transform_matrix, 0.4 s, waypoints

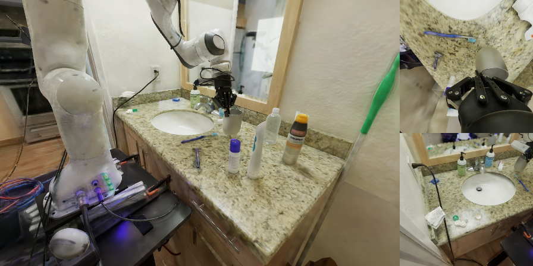R 501 -182 126, -15 -37 -92, 97 -23 -6, 5. Camera -101 -568 383, 66 60 -45, 68 -74 1
matrix: 0.185 0.972 -0.146 0.501 0.902 -0.227 -0.369 -0.182 -0.391 -0.064 -0.918 0.126; gripper: 0.005

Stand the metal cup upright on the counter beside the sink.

matrix: 0.221 0.960 -0.174 0.512 0.885 -0.272 -0.377 -0.198 -0.410 -0.071 -0.910 0.111; gripper: 0.000
